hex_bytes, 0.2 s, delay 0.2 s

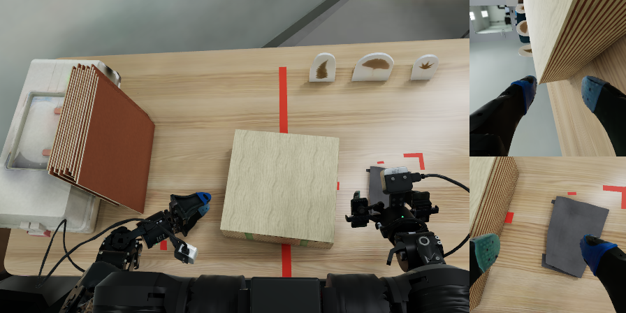R 206 832 247, -8 70 71, 100 2 9, 74. L -151 851 244, 81 25 52, -22 97 -13, 44. Camera 928, -10 92 38, 99 11 0

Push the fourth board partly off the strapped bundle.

7FF72882B84A8047FFA4980080080080080080089A
